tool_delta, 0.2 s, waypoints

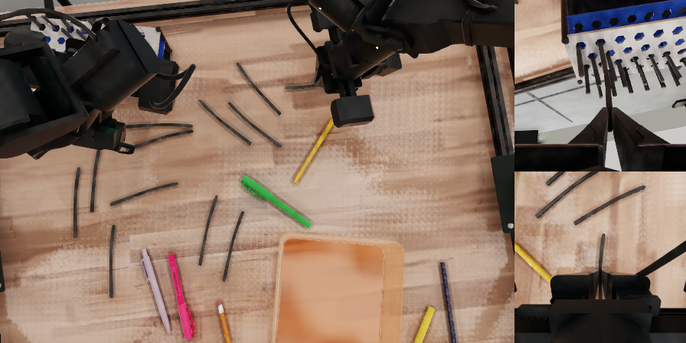R 104 678 229, -33 94 -6, -19 -1 98, 3. L -188 522 216, -1 77 64, -97 -15 17, 3. Camera 699, 0 99 12, 100 0 0

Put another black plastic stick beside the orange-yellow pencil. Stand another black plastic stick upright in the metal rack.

R499500503499500501497 L520496525500500500497
